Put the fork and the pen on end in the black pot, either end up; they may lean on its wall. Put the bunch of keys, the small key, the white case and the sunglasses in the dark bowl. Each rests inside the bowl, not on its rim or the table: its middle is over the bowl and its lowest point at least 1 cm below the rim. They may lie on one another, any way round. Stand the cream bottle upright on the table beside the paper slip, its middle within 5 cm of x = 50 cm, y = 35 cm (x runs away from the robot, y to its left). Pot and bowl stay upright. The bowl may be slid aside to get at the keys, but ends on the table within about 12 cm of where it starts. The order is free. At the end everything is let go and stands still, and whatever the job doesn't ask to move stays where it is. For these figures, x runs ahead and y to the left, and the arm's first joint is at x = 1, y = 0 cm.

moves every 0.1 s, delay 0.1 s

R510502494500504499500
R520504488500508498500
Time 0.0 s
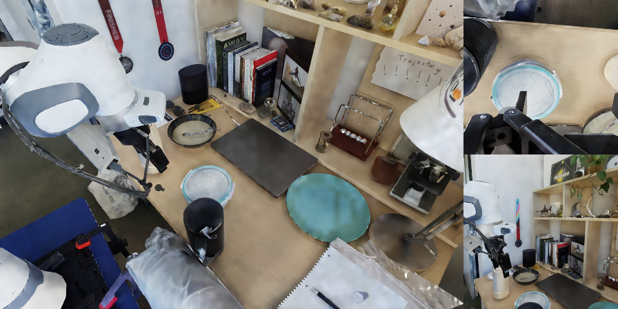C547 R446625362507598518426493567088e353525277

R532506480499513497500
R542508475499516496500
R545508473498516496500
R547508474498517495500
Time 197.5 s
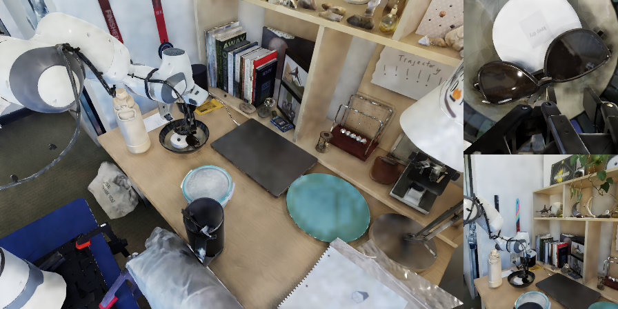C547 R456679456504600509471493595035e403559357

R500496501
R500498500
hold
hold
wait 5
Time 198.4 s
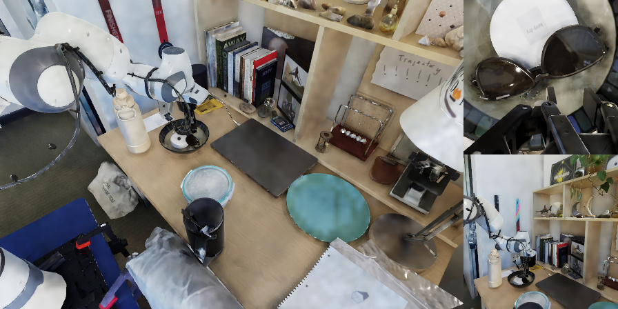C547 R456678457505599509470493595035e403559357

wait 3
R499488498
R498477497499499500500
R496458494499499500540
R493442490498499500540
R491432486499500501540
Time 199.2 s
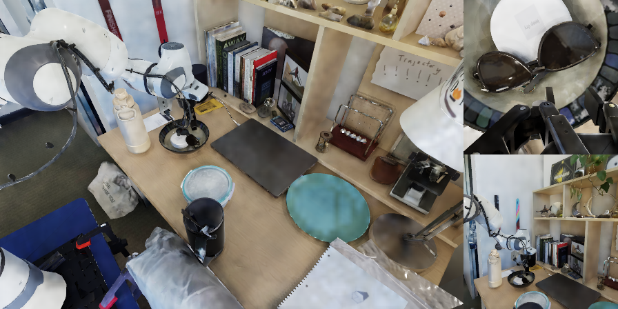C547 R456671457505599509470492595046e401556355

R490429483499500501540
R490440481499500501533
R489453480499500501525
R490474482499500500516
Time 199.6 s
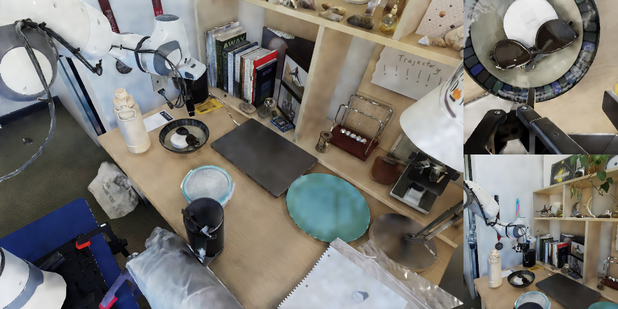C547 R455652457505599510470492595076e399549350

R492489485498500500508
R493499487
R494502489
R495502490
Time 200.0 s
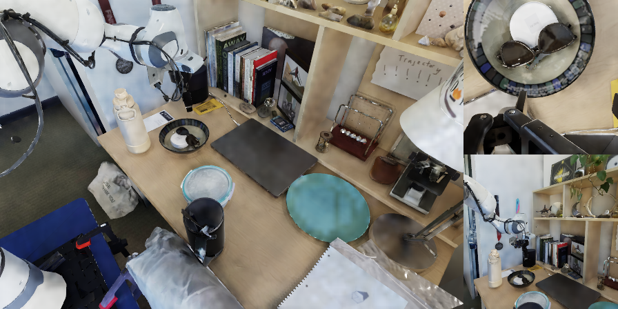C547 R454648455505599510471492595088e397545348

R496501490
R497500491
R498499491
R498498492
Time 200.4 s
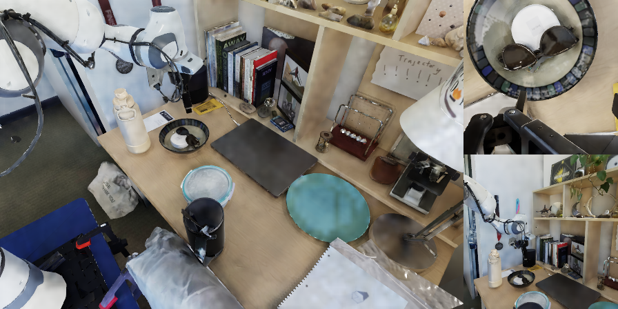C547 R454648454505599509471493595088e397545348

R498497493
R498497493
R498497493
R498498493
R497498493
R498498494
R498498495
R499498495
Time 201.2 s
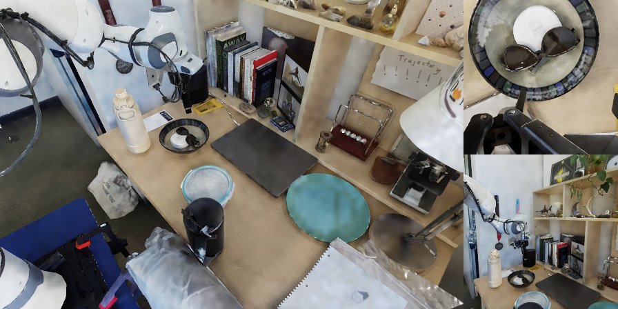C547 R454648454505600509471493595088e397545347

R499499495
R499499496
R499499496
R499499496
R499499496
R499498496
R499498496
R500498497
R500499498
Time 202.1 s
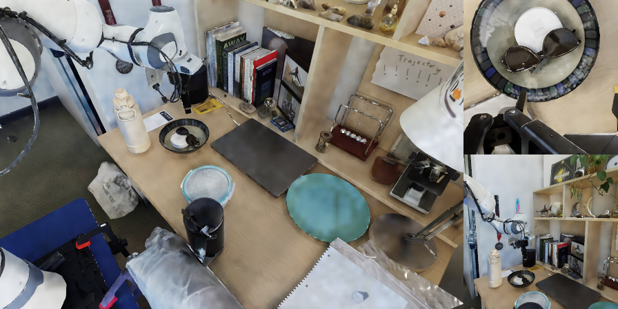C547 R453648453505600509471493595088e397544347

R500500498
hold
hold
hold
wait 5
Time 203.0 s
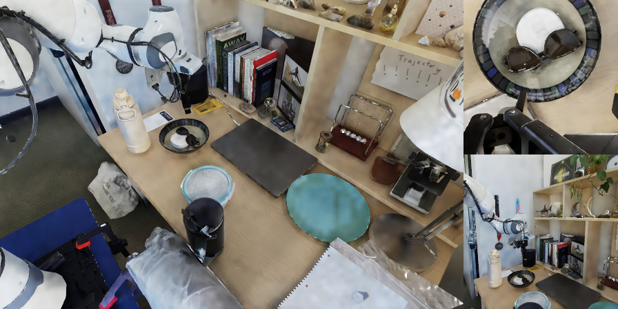C547 R453648452505600508471494595088e397544346

hold
hold
hold
hold
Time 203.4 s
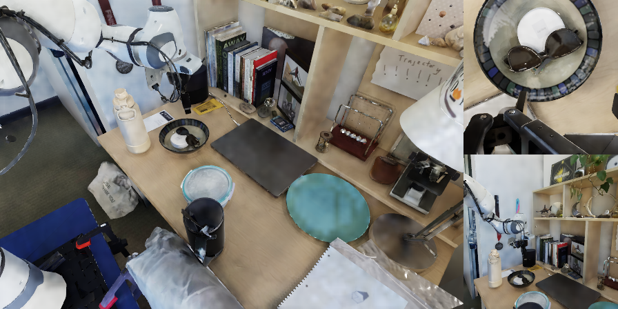C547 R453648452505600508470494595088e397544346

hold
hold
hold
hold
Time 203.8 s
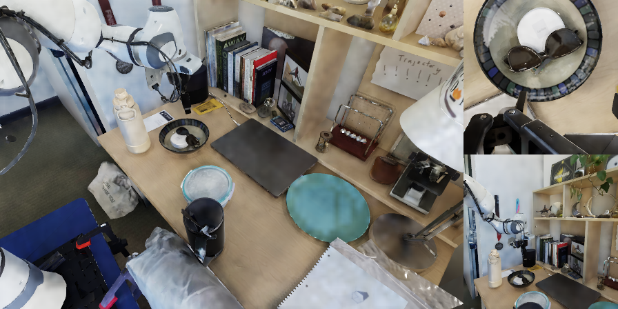C547 R453648452505600508470494595088e397544346

done
